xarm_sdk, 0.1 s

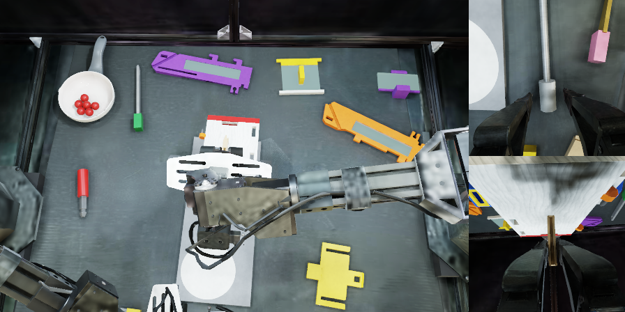R 85 6 182, 57 -4 -82, 6 100 0, 8. L -198 79 24, 1 -24 -97, -100 -5 0, 34. Camera -173 -23 868, 35 2 -94, 2 -100 -1
right.set_servo_cartesian([85.2, 6.3, 181.7, -179.9, 35.1, 176.6])
right.set_gripper_position(114)
left.set_servo_cartesian([-197.5, 79.0, 23.9, 179.8, -13.6, -87.3])
left.set_gripper_position(496)

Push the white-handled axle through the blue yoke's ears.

right.set_servo_cartesian([85.0, 6.3, 181.8, -179.9, 35.1, 176.6])
right.set_gripper_position(0)
left.set_servo_cartesian([-196.4, 79.9, 12.9, 180.3, -12.8, -87.5])
left.set_gripper_position(498)
